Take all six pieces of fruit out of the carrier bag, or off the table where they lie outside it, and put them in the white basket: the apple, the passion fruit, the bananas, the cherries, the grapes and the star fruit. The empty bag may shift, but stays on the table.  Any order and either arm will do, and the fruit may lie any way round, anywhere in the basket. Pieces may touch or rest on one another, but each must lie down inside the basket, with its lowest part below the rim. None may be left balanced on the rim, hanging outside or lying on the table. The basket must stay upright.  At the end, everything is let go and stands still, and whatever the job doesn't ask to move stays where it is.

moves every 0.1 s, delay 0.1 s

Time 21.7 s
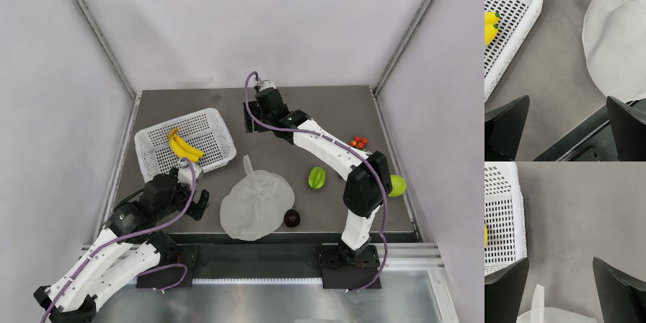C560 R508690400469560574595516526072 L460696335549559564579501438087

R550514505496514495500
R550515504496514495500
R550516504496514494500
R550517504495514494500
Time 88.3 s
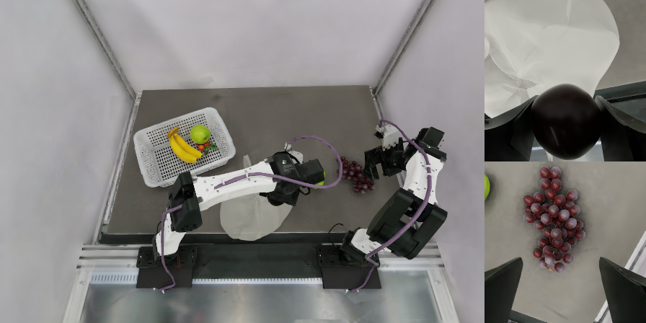C560 R609710363475579557592502539086 L520705337501592540595511471061

L454474514497492498490
L456475514497493497490
L457475514497495496490
L458476514497495496490
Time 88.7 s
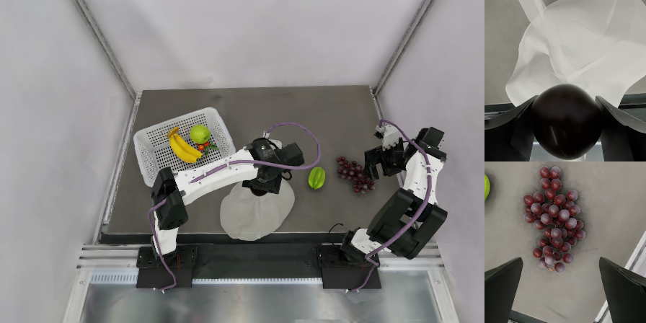C560 R609710363475579557592502539086 L506703344496593537597512481061

L458478515498496496490
L459479515498496496490
L459482514498497497490
L461482515498497496490
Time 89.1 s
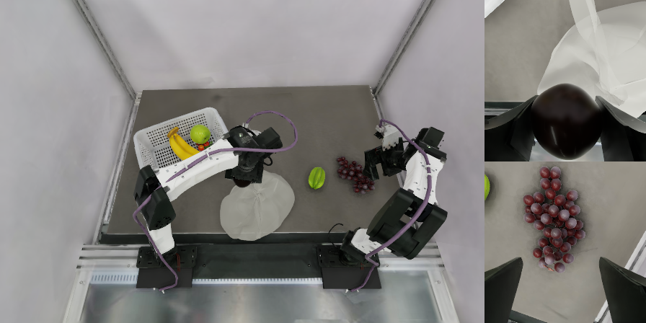C560 R609710363475579557592502539086 L492701350492594534598513488061

L462483515499497496490
L463484516499498495490
L463484516500498495490
L464485517500498494490
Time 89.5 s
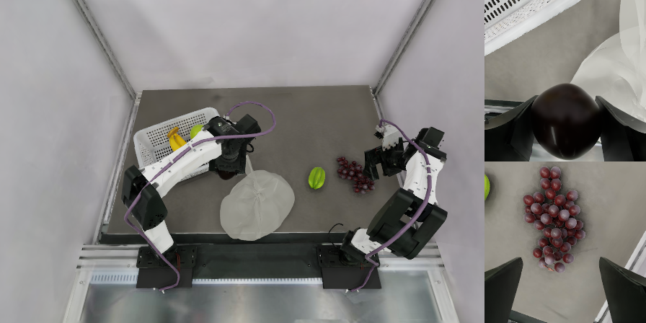C560 R609710363475579557592502539086 L479700356489595530599514494061

L465486517501498494490
L466488517501498494490
L466489518501498494490
L467490518502498494490
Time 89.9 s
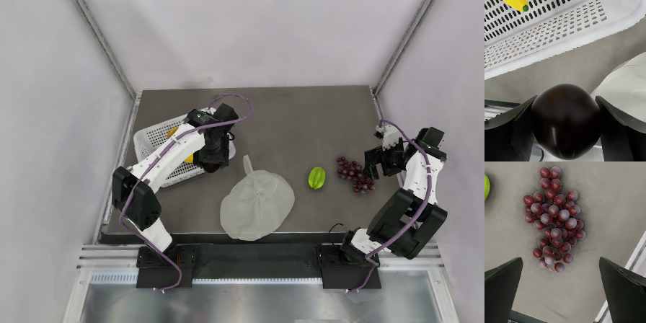C560 R609710363475579557592502539086 L466701363487596527599513500061

L467491518502498494490
L467493518503498494490
L468493518503498494490
L468496518504498494490
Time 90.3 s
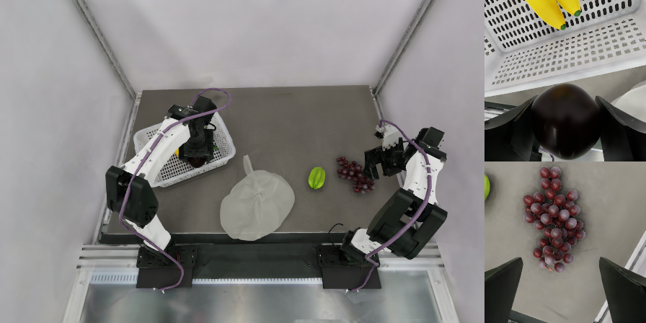C560 R609710363475579557592502539086 L453703368487596523599512507061

L469497518504498495490
L470503517504498495490
L471505517505497495490
L472512516505497494490
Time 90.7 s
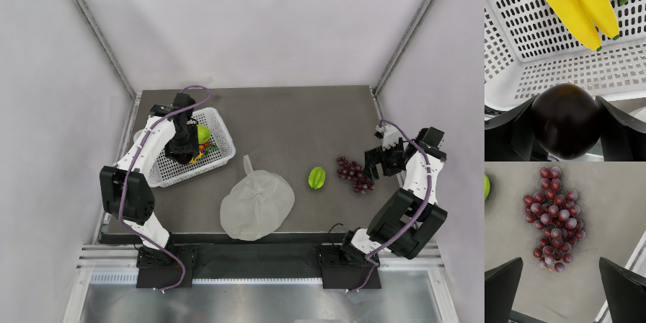C560 R609710363475579557592502539086 L440706373487597522599511513061

L473516516505496494490
L477520516506496495490
L480523516507495495490
L485528515508495495490
